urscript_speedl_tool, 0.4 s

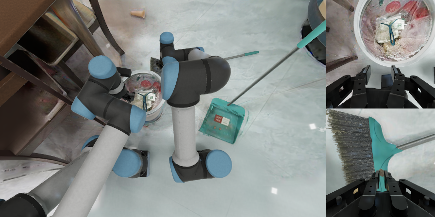R 3 1037 618, -2 100 -8, 100 1 -9, 11. L -193 744 289, 1 100 2, 98 0 -18, 42. Camera 1139, -1 95 31, 100 1 0

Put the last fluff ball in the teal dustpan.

speedl(in_tool([-0.215, 0.350, -0.027, -0.17, -0.02, -0.12]), a=5) # right
rq_move(224) # right
speedl(in_tool([0.000, 0.000, 0.000, 0.00, 0.00, 0.00]), a=5) # left
rq_move(130) # left
